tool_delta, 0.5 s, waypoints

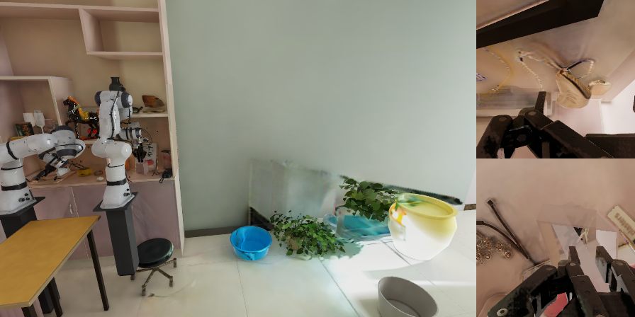R -853 597 1897, 2 100 5, -96 1 26, 25. L -1579 676 1694, -74 67 -9, 12 0 -99, 86. Camera 711, 0 29 96, 100 0 0

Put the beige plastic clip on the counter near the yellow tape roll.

R500500500500500500499 L498500530500500500501
